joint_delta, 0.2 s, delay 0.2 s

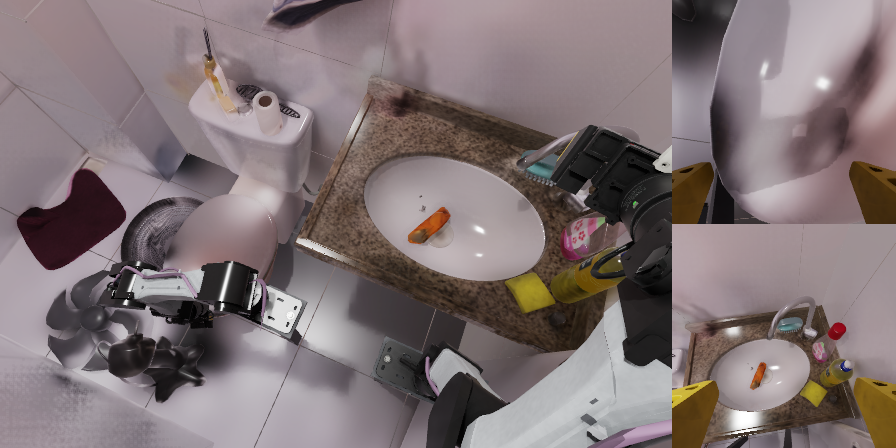R joints -12 74 127 -92 -3 -3, 229 -229 463, 77 -11 -63, -14 -99 0, 94. L joints 107 208 103 18 18 -10, -27 454 -481, 28 13 -95, 86 41 31, 94. Camera -68 -25 814, 33 15 -93, 40 -92 0

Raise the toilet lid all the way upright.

L476469465537547485501
